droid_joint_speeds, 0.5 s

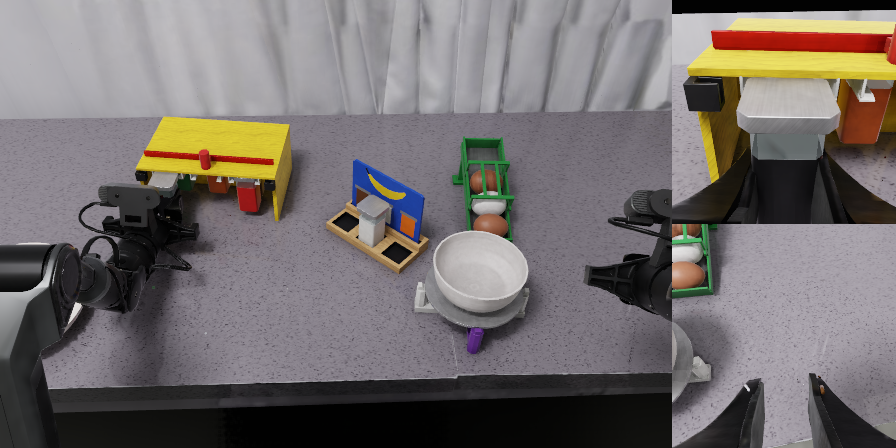R joints -25 45 -50 15 54 -18, 232 -351 186, 73 -14 -66, -18 -98 0, 23. L joints 1 112 -51 10 -48 -7, 514 271 44, 98 -11 -15, -11 -99 0, 32. Camera -251 0 726, 72 0 -69, 0 -100 0

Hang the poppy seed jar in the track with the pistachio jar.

[0.00, 0.00, 0.00, 0.00, 0.00, 0.00, 0.76, -0.01, 0.06, -0.11, 0.00, 0.05, 0.00, 1.00]
